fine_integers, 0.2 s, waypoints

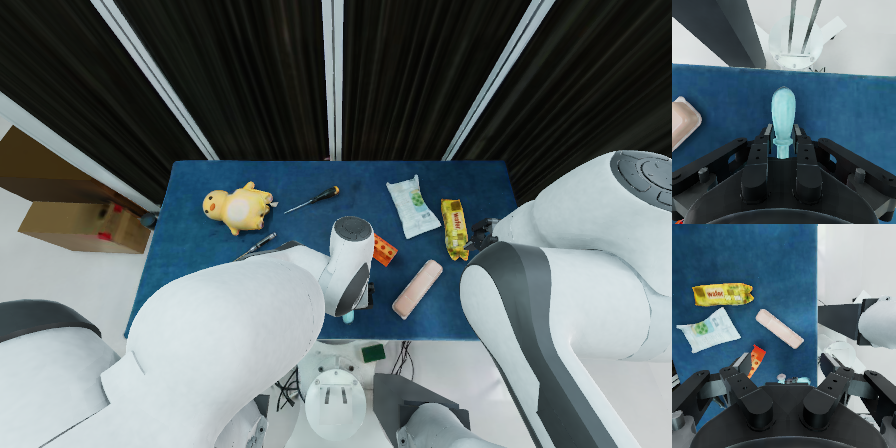R 333 -246 314, 1 0 -100, -100 1 -1, 85. L 303 -23 48, -26 -2 -97, -10 99 1, 24. Camera 193 5 829, 39 2 -92, 6 -100 0
33333,-24558,31407,-22008,22314,-175,8497,30262,-2254,4751,1502,-28759,116,2359

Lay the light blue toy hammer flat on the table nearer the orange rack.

33333,-24558,31407,-22008,22314,-175,8497,30476,-2948,3820,1279,-28813,145,19
